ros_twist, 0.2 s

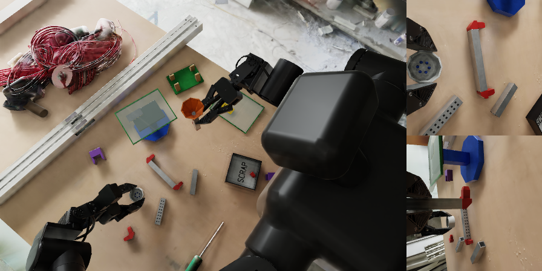R 326 -29 160, 25 82 -51, -95 31 5, 18. L 349 289 39, -17 -55 -82, -96 28 1, 48. Camera 137 185 964, 17 -22 -96, -79 -62 0

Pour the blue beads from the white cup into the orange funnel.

right_twist: {linear: {x: 0.000, y: 0.000, z: 0.000}, angular: {x: 0.00, y: 0.00, z: 0.00}}
right_gripper: {position: 0.000}
left_twist: {linear: {x: 0.002, y: -0.001, z: 0.046}, angular: {x: 0.00, y: 0.00, z: 0.00}}
left_gripper: {position: 0.005}
